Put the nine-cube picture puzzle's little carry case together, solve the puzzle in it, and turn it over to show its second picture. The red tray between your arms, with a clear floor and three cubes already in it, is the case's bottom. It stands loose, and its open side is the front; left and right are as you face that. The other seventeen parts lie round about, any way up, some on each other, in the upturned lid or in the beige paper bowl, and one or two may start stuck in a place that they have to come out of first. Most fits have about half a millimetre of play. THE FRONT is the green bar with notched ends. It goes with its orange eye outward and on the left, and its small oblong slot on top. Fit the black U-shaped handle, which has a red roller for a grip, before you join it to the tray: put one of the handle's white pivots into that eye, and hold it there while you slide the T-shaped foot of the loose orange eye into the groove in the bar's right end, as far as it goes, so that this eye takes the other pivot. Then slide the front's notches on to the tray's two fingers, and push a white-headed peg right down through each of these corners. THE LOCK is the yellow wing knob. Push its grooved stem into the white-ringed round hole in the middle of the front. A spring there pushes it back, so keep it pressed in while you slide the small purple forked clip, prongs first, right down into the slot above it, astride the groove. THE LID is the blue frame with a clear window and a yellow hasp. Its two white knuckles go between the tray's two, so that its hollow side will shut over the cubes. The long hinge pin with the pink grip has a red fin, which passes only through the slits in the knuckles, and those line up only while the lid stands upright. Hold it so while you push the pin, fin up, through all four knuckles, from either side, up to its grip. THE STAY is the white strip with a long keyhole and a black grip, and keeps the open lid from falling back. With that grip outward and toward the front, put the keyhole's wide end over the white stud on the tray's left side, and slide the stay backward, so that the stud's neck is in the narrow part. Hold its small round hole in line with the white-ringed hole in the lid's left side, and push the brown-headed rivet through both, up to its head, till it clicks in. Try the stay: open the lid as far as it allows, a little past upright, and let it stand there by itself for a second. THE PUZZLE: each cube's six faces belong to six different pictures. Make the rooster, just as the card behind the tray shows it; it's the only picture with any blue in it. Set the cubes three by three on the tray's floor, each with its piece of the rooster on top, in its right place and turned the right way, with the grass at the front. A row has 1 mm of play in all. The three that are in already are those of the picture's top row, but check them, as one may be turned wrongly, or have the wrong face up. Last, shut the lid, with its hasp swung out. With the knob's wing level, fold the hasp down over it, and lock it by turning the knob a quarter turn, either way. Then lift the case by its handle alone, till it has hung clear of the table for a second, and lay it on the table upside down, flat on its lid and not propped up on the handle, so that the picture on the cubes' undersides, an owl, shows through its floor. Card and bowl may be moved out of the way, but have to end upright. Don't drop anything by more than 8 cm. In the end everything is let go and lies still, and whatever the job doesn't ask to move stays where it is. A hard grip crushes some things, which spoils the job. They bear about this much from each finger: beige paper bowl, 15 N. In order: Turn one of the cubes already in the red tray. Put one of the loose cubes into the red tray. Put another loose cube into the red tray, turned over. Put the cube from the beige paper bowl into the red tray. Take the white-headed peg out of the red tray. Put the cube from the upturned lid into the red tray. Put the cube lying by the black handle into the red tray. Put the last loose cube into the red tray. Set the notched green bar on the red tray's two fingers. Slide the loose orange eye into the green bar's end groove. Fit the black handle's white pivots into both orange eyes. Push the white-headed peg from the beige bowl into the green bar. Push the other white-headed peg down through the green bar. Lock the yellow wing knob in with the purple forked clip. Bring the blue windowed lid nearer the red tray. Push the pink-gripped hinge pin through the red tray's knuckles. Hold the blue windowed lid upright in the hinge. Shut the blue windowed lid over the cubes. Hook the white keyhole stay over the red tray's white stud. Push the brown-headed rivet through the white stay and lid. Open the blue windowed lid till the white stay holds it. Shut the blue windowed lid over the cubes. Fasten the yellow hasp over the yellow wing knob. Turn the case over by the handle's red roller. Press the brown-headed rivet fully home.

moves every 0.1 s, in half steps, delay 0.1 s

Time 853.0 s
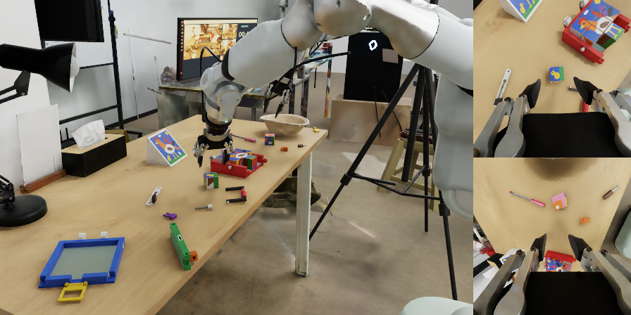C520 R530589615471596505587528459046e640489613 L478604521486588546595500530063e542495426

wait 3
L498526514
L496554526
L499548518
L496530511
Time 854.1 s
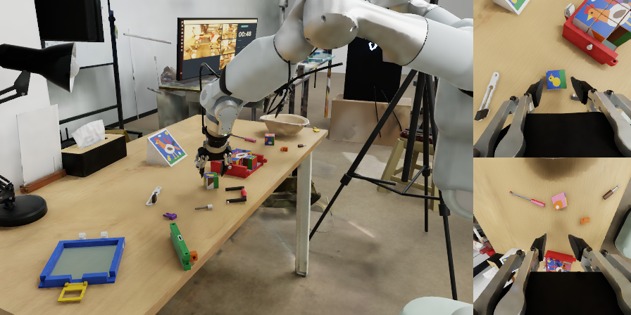C520 R530589615471596505587528459046e640489613 L478614526487587547596499529037e540500431

L497500497500500500490
L497500499500498500490
L497500499500498500490
L500478500
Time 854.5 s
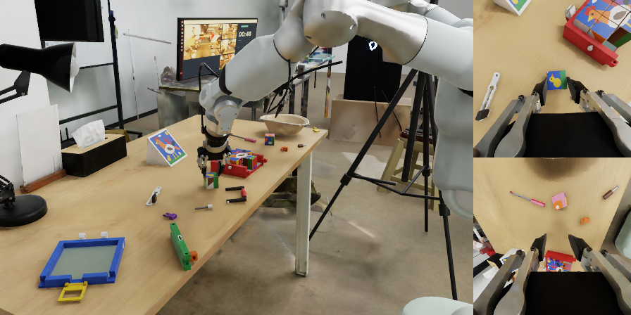C520 R530589615471596505587528459046e640489613 L477614526486588546595499530038e540498432

L503454501500502500490
L515440517500514500490
L527444530498526501490
L535458537496532502490
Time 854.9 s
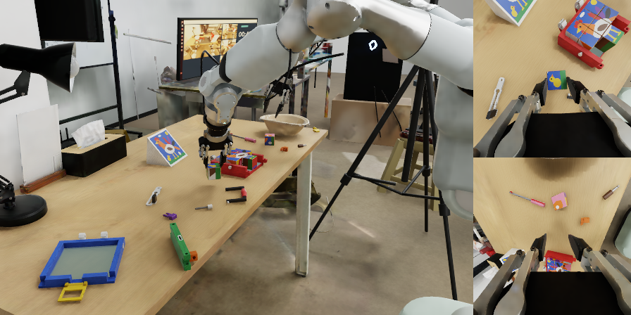C520 R530589615471596505587528459046e640489613 L481606528490588547597499523038e541495432

L534464540496534502490e507472543
L535474539498534501490e505482544
L533478538498534501490
L534486535500534500490
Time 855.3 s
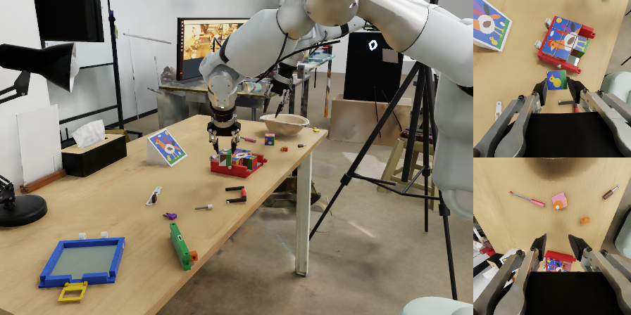C520 R530589615471596505587528459046e640489613 L491599538504589546600499494038e542491441

L536492541500534500490
L535500537502530499490
L529500535502526499490
L520502524502520499490
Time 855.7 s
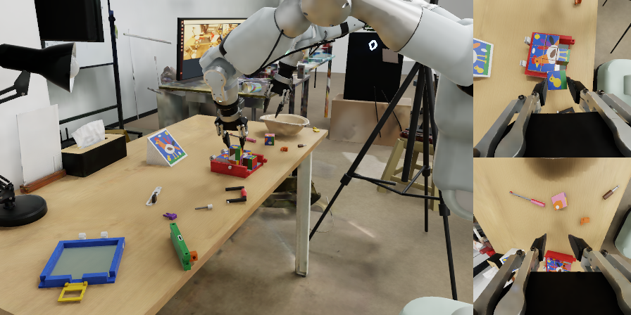C520 R530589615471596505587528459046e640489613 L499598546515589544596498471038e542492448

L509500516503510501490e495516503
L508504512503508501490e493516499
L513504514502510499490
L516504515502512499490
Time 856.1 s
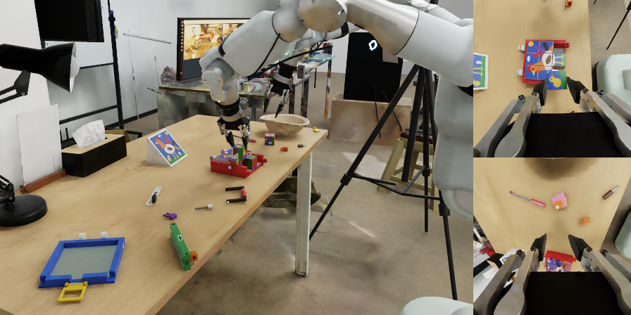C520 R530589615471596505587528459046e640489613 L501599548518588543593499463038e541494450

L511502515502510499490
L508504512500508500490
L508504512500508500490
L509502511502508499490e494516501
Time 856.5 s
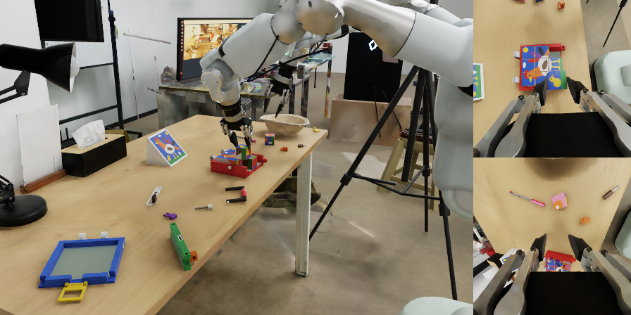C520 R530589615471596505587528459046e640489613 L504599551521588543590499457038e541496452

L506502508e493516494
L503500505
hold
hold
